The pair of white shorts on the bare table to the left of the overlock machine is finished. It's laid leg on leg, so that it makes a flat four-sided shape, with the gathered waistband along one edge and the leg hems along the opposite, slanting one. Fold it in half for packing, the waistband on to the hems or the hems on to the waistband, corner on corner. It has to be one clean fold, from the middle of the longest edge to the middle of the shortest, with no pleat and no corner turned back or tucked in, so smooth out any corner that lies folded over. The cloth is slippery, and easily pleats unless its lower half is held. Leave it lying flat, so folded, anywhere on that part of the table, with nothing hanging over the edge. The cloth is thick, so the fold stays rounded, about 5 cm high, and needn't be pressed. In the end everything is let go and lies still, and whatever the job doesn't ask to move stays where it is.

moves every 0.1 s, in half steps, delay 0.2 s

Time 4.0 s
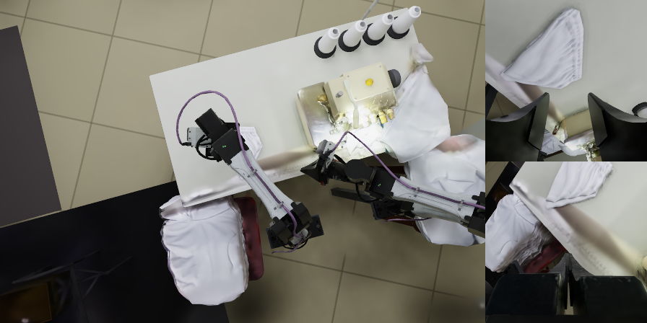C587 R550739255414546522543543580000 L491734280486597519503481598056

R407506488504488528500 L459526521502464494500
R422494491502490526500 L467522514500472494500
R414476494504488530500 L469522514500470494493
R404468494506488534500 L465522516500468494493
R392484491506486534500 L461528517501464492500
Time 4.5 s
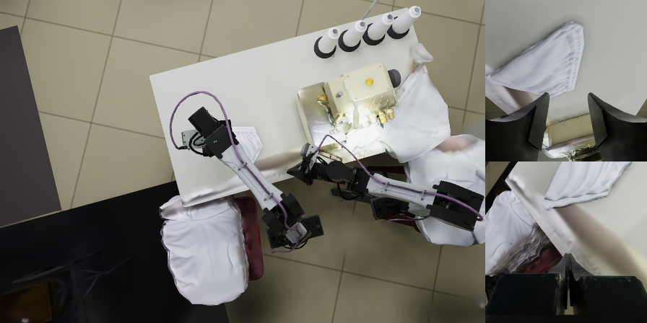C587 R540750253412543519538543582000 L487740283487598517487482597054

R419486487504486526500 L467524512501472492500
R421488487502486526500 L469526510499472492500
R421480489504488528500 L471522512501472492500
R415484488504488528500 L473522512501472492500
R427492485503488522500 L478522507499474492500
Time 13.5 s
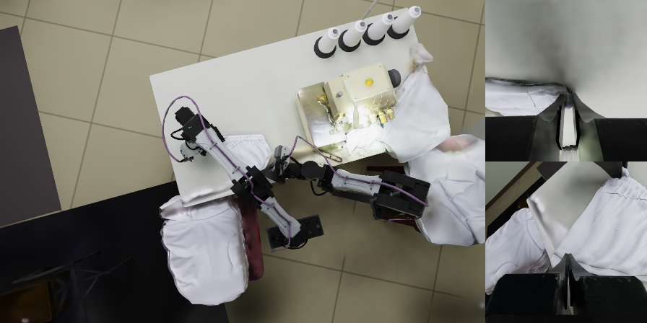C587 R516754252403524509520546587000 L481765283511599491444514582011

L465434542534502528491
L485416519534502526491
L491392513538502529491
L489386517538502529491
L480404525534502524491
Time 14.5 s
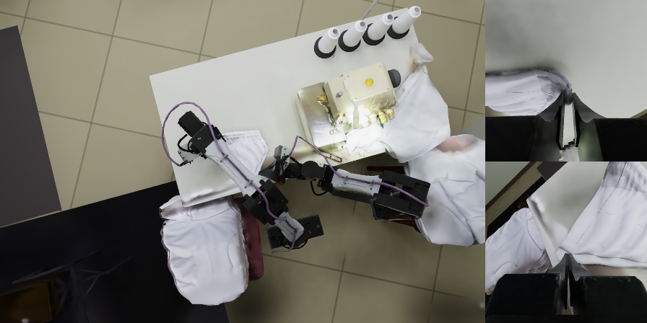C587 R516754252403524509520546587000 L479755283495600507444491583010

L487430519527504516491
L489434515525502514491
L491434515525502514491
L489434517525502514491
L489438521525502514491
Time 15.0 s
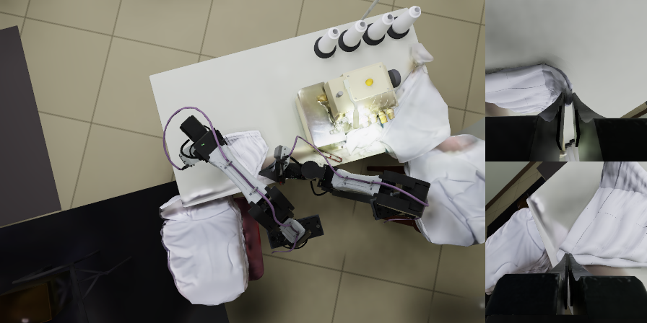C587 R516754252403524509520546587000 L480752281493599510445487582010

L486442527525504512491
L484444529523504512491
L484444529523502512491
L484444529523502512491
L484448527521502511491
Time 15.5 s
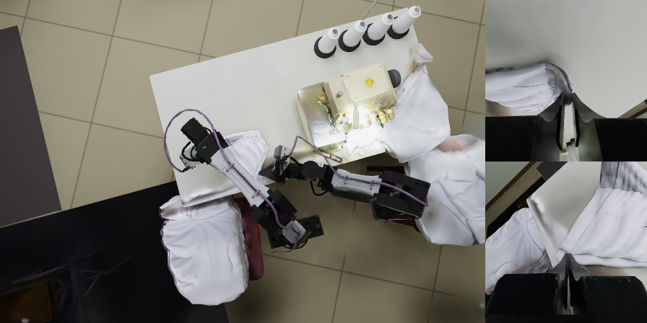C587 R516754252403524509520546587000 L481751280492599512445486582010

L487460521515502509491
L491478515510500505491
L493492510
L496496506
L496496504
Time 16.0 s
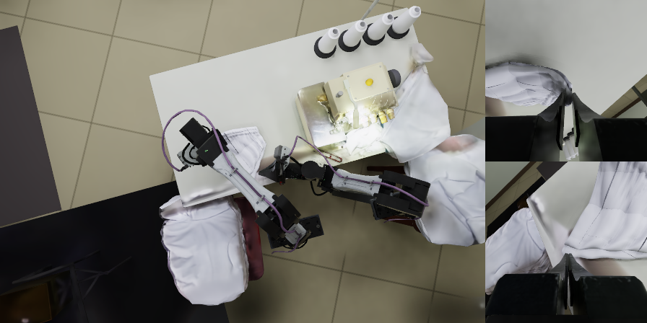C587 R516754252403524509520546587000 L480744283488597520446476581010

L496498504
L496500502
hold
L500504500
L500504498
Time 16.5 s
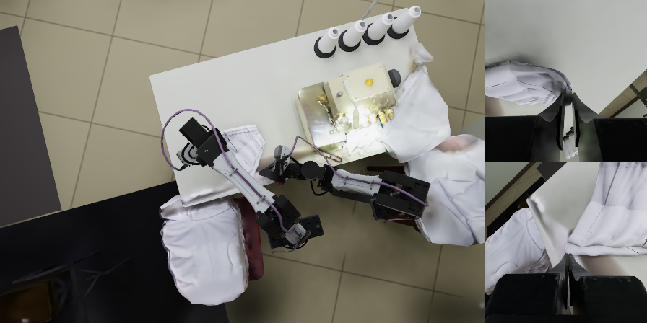C587 R516754252403524509520546587000 L479743284487597522447475581010

L500504498
L500504498
L500504498
hold
L500504500
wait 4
R479512509 L509492489502498502491
R461526517500504500500 L519482479506498504491
R442534526 L532474466508496507491
R432528530500506504500 L541464457511494509491
R452516525502506506500 L543464453513492509491
R475520516500506504500 L543472451515492511491
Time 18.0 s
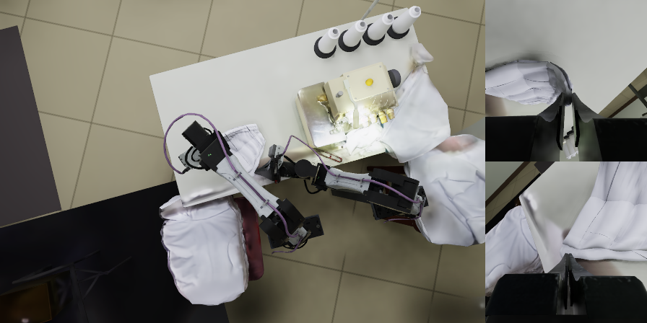C587 R511761253404526509520546586000 L481742281485596523446472580010

R497530510 L545484449515490511491
R501538510 L550492447515490511491
R503536510 L552498445517490511491
R503534508500504494500 L552506443517490513491
R505532508499504492500 L552518441519488513491
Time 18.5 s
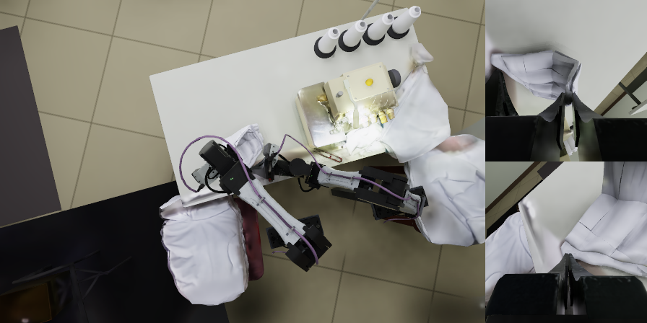C587 R507762255403521510518547587000 L491737270477592531445462574010

R505532508499504492500 L550528443519488515491
R505504508499504492500 L546542447519488515491
R507476509499504492500 L541550451519488517491
R536466504498504494500 L531552460517490515491
R564460500498504494500 L522548467515490515491
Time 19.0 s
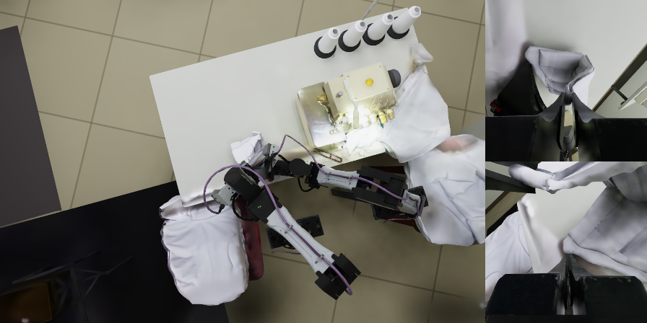C587 R507763255403521510519547586000 L503742258468586539443450565010

R574456495 L512540477513490515491
R576448501 L509542483513490515491
R576442503504502506500 L507544482513490517491
R572436501505500510500 L507546484511490517491
R568430500507500512525 L503542486507490514491
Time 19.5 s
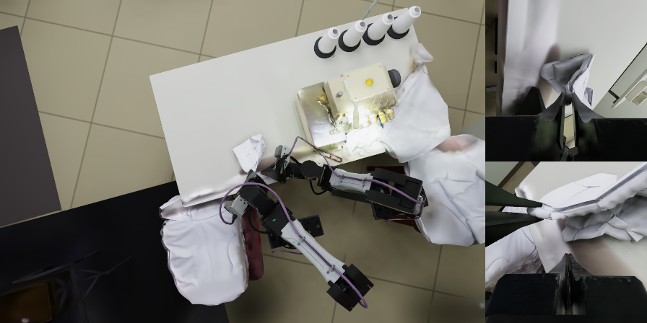C587 R520763252405529510524548585000 L509751251461581544443441558010

R564424498507498516525 L499536490505492512491
R558420496509496519519 L499534492503492510491
R536428498509496519500 L499530492501494508491
R524424498509494521525 L501522490499496508492
R518424497511494521525 L501518490496496506492
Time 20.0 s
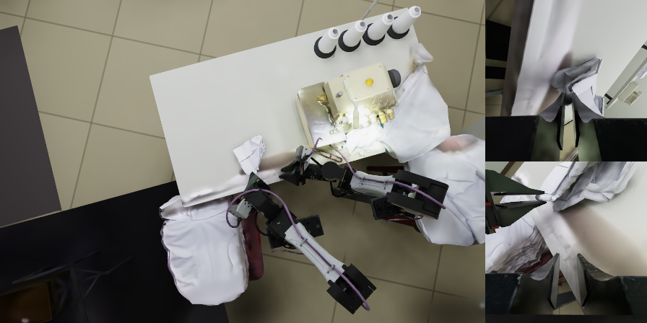C587 R537762252406533513528548583025 L510758249456577547443436552010

R522426497511494521515 L501516488496496506492
R518430499509494519500 L503516488496496506492
R512432499509494519500 L503516488496498506492
R508432499509494521500 L503516488496498506492
R508436497509494519500 L503518488496498504492
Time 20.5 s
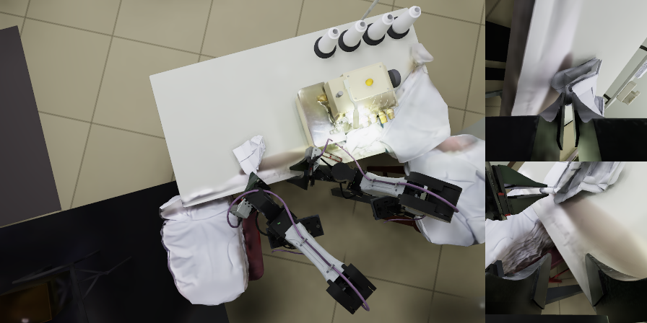C587 R544759251406532513528548583050 L510758249455576547444435551010

R508440499509494519500 L503516488496498504492
R506436500509494519500 L503512490
R502436500511494519500 L503508492
R498438500511494519500 L502506496
R494444500509494519500 L502504496
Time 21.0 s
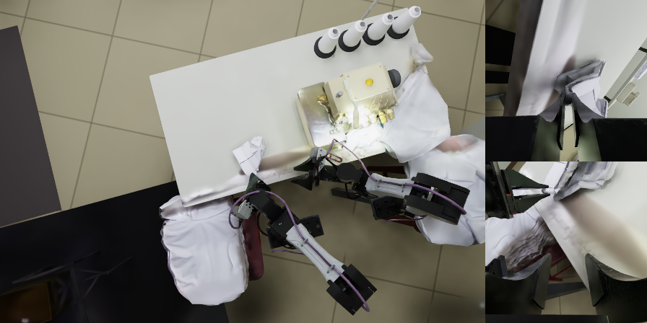C587 R548758251406532513528548583050 L510759248453575546445434550010

R492446499509494517500 L502504496
R492446501509494517500 L502504498
R492446499509494517500 L502504498
R492452499509494517500 L502504498
R494468500505496510500 L502504498
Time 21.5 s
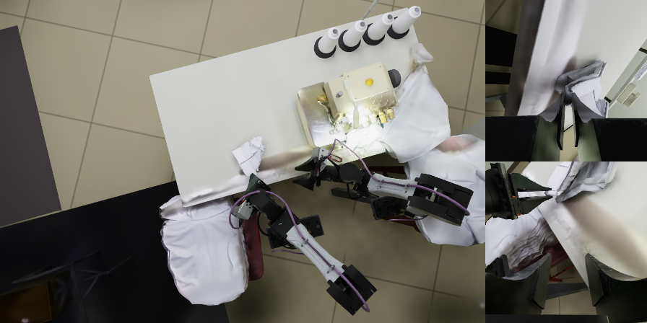C587 R548755250405530513526548584050 L510760248452575546445434550009

R498488500504498504500
hold
hold
hold
hold
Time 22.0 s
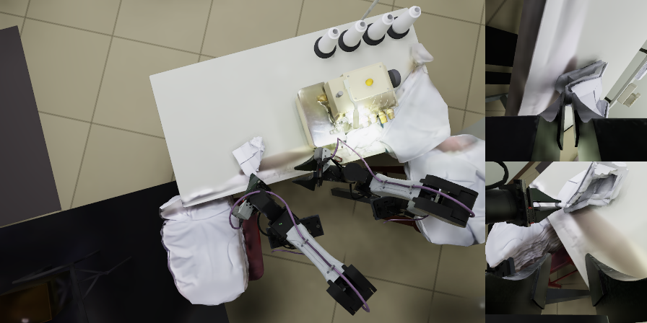C587 R547750250404524511522546586050 L510760248452575546445434551009

L500492502496498498492
L498482504492494499492
L491456515482496499492
L482428527476498500492
L478422531478498501492
L474428532476500500492
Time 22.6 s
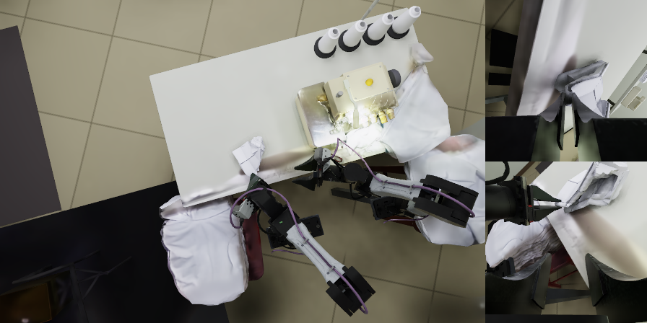C587 R547750250404524511521546586050 L510757249452577542445437554009

L474438530472502500492
L474444530472504500492
L469444542474508502492
L465448546472514502492
L467456546472514502492
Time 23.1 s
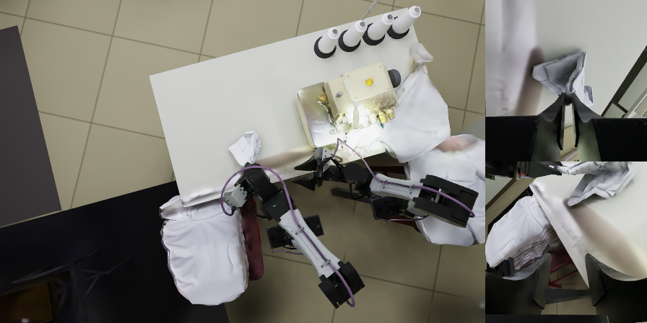C587 R547750250404524511521546586050 L504745258453583531447445565009

R489496509508500503488 L478446537469510508492
R479492517516498507488 L490436523465506514492
R468488524523498510480 L495426518463502520492
R458484529527498512487 L493422514461498521492
R452488531529498510479 L491426507457494521492
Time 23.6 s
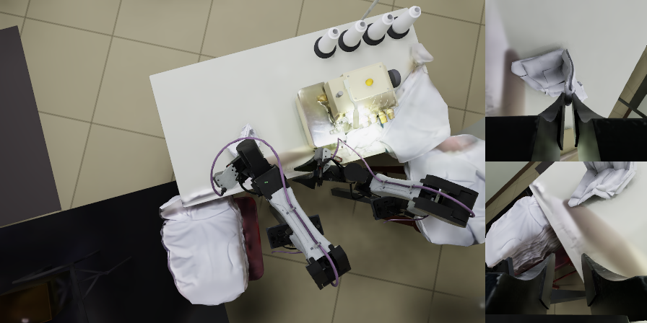C587 R547750251403522512521543588036 L499735269451585521454454576009

R454488533529498510487 L490426503457492521492
R464494526522498507492 L493448490467490516492
R468496524522498507487 L493450484469490516492
R469500522520498507487 L495452484471490516492
R467500520520498507500 L492446497473492516492
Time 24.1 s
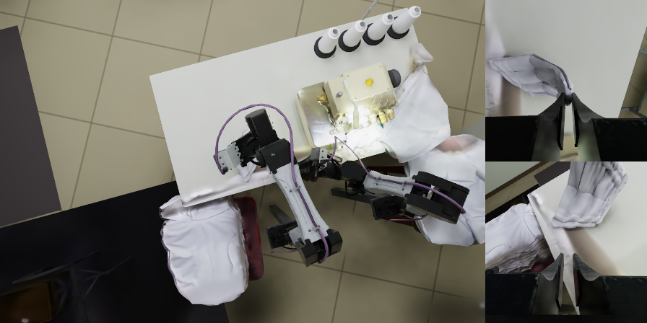C587 R541746255402514513517530594009 L498723275441581505460466585009

R471500516514498505500 L494456494479494515492
R479502511510498503500 L487474481485492509492
R483504509 L482484473492492503492
R486508507 L477488478496492502492
R486508505 L475490482498492500492
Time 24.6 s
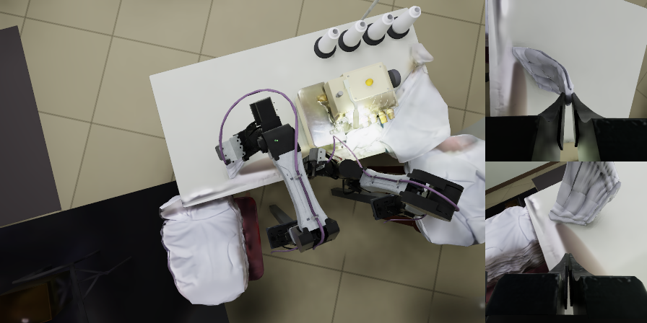C587 R538745258401510514516523596000 L497718276437577495461474588009

R486508505 L473490482500492500492
R488508503 L475492484
R494508500 L479494489500496498492
R496504498 L484494493
L490494495
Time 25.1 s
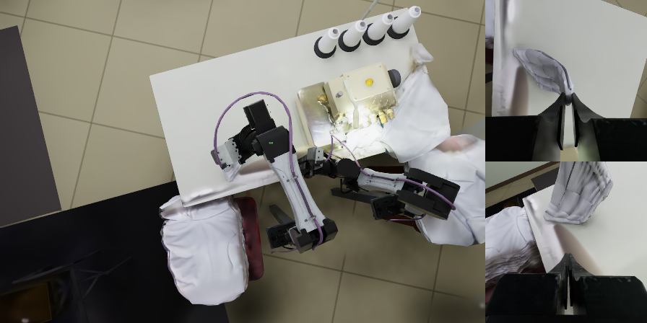C587 R537746259401510514516521596000 L494718274437577492457474587009

L494494500
L496494502
L496494500
L496494502
L496494502
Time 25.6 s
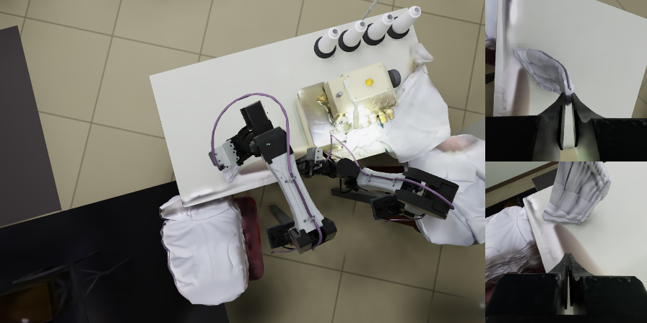C587 R536746259401510513515521597000 L493718273437578491457475587009

L498494504
L498494502
hold
hold
hold
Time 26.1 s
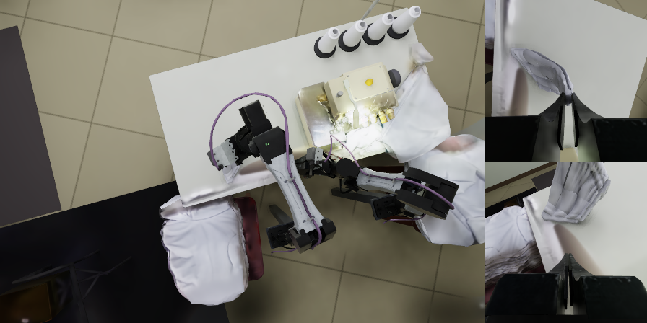C587 R536746259401510513515521597000 L492717273438578492457474586009

hold
hold
L498500496493508512492
L496498494488516525492
L493496490484524537492
L489484489483528545492
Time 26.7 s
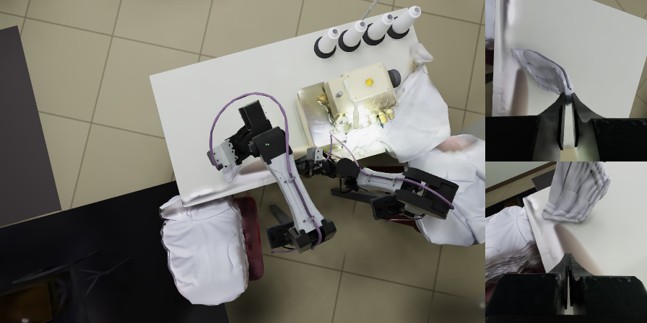C587 R536746259401510513515521597000 L492718273437577491458475587009

L484466497489530551492
L480460499490530555492
L478464499490530557492
L478462503490530557492
L476458504492530558492
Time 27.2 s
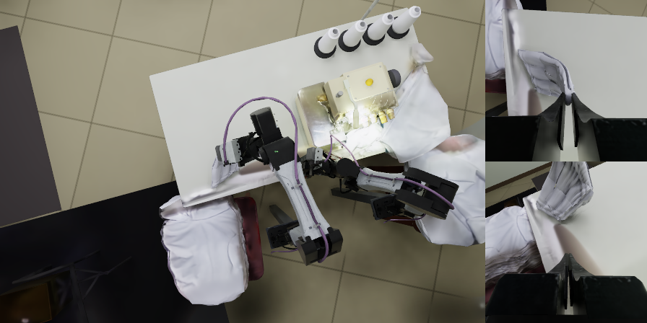C587 R536746259401510513515521597000 L492720269424565494477482596009

L475452508496528560492
L477448509496528560492
L479442511498528560492
L479438511500528560492
L481434511504528558492
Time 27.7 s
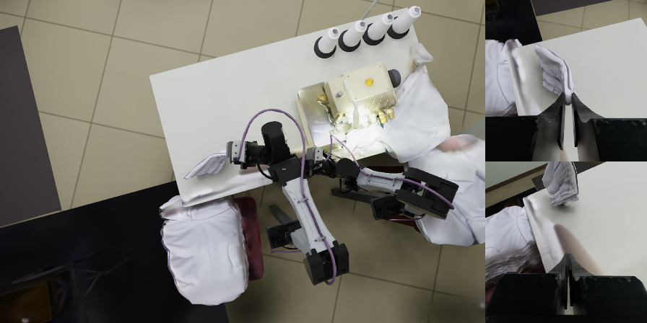C587 R536746259401510513515521597000 L489723266409541506505495600009

L487430513511520547492
L491426515520512533492
L495428518525506524492
L499440514527504518492
L503452510525502514492
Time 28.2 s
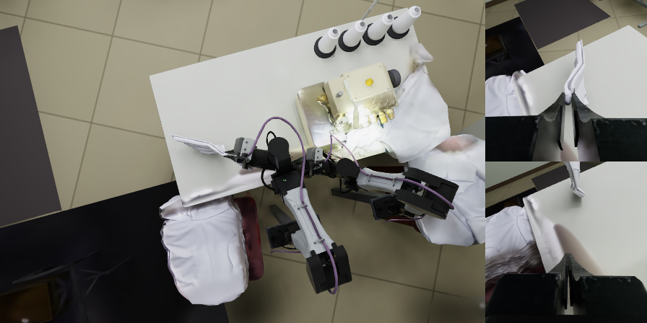C587 R536746259401510513515521597000 L486722266404522517520509598009

L505460508523502510492
L504464506522500507492
L502470506520500507492
L501480508516500505492
L502488506512500503492
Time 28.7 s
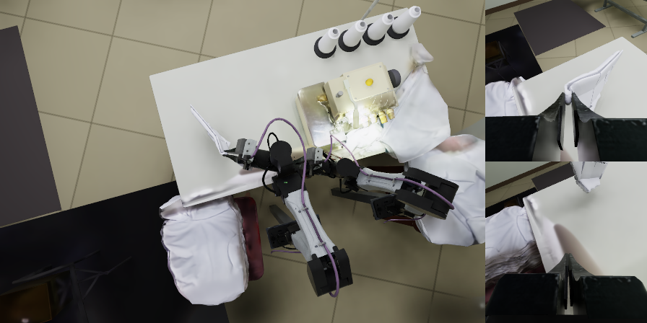C587 R536746259401510513515521597000 L486717266403517519520505598009

L500492504508500503492
L500496502
hold
hold
hold
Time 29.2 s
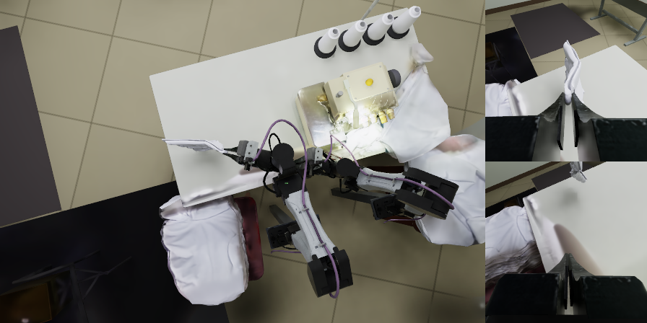C587 R536746259401510513515521597000 L486715267403513520521499598009

hold
hold
hold
hold
hold
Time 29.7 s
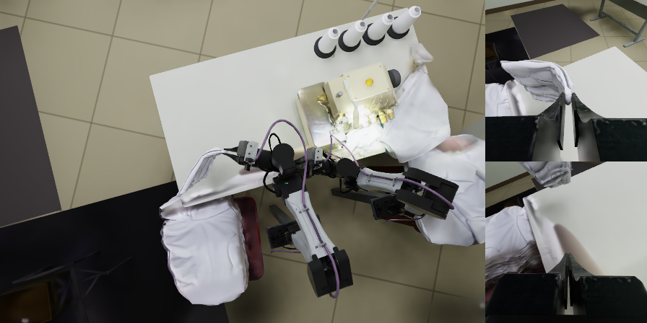C587 R536746259401510513515521597000 L486715267403513520520498598009

hold
hold
hold
hold
hold
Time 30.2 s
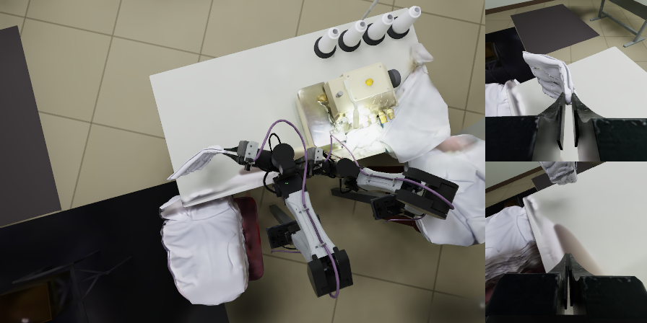C587 R536746259401510513515521597000 L486715267403513520520498598009

hold
hold
hold
hold
hold
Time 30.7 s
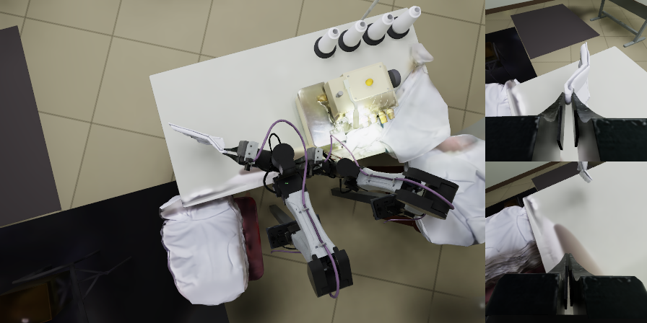C587 R536746259401510513515521597000 L486715267403513520520498598009

hold
hold
hold
hold
hold
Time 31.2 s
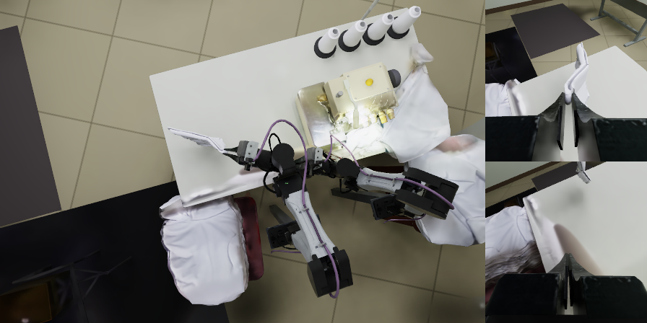C587 R536746259401510513515521597000 L486715267403513520520499598009

hold
hold
hold
hold
hold
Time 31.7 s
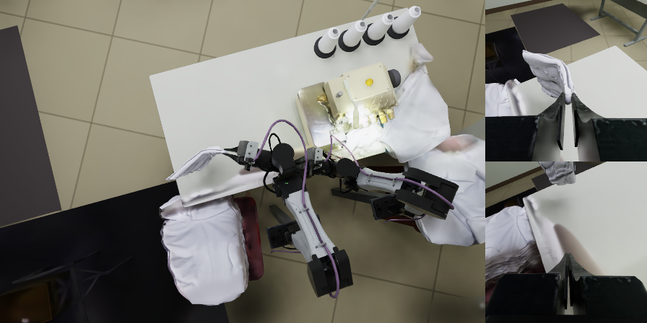C587 R536746259401510513515521597000 L486715267403513520520499598009

hold
hold
hold
hold
hold
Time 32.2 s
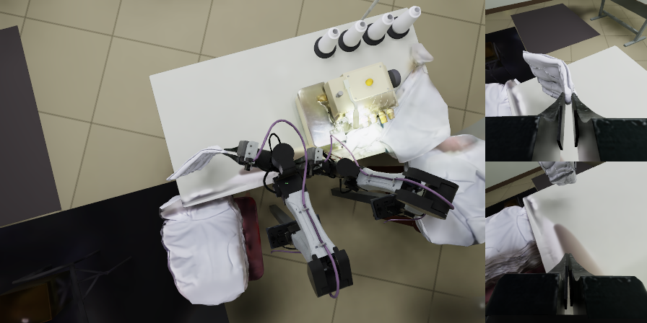C587 R536746259401510513515521597000 L486715267403513520520499598009

hold
hold
hold
hold
hold
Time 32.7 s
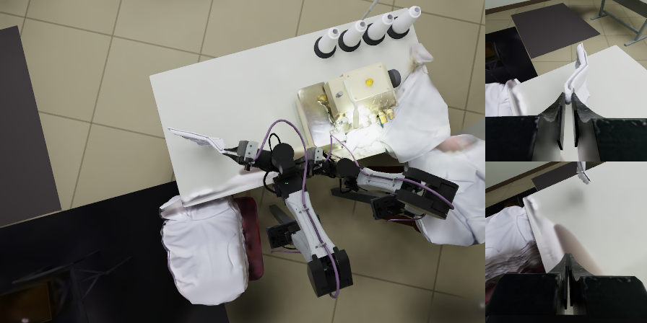C587 R536746259401510513515521597000 L486715267403514520520499598009

hold
hold
hold
hold
hold
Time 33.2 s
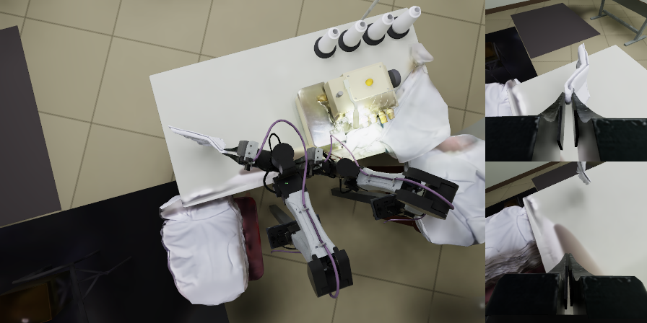C587 R536746259401510513515521597000 L486715267403514520520499598009

hold
hold
hold
hold
hold
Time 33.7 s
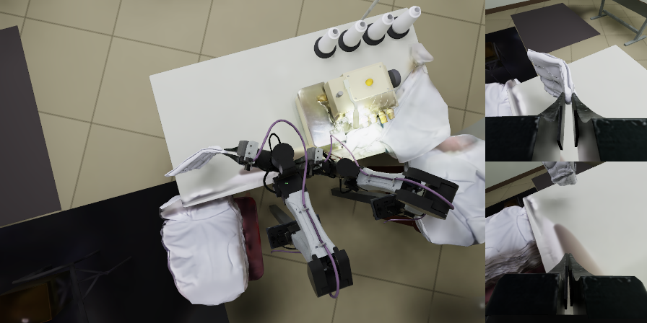C587 R536746259401510513515521597000 L486715267403514520520499598009

hold
hold
hold
hold
hold
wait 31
